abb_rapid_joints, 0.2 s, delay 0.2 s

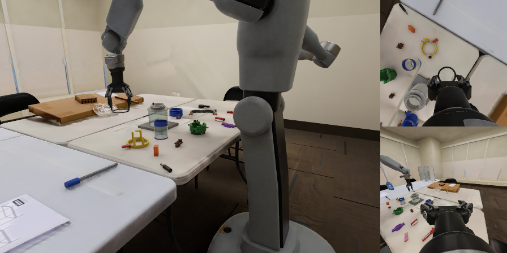R joints -113 44 97 85 43 -12 -79, 300 -585 316, 84 47 -28, 48 -88 -3, 102. L joints 136 77 -49 -67 84 -35 -38, 585 192 121, -1 0 -100, 86 50 0, 77. Camera -246 975 371, 49 -82 -29, -86 -51 0
T_ROB_R: MoveAbsJ [-112.7,43.8,97.5,84.5,43.3,-11.9,-79.4], vmax, fine, tool0;
T_ROB_R: g_MoveTo 101.8;
T_ROB_L: MoveAbsJ [135.9,76.8,-48.8,-67.4,83.8,-35.0,-37.8], vmax, fine, tool0;
T_ROB_L: g_MoveTo 76.7;

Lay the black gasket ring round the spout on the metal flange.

T_ROB_L: MoveAbsJ [124.1,78.4,-45.4,-70.3,84.3,-36.7,-47.1], vmax, fine, tool0;
T_ROB_L: g_MoveTo 36.2;
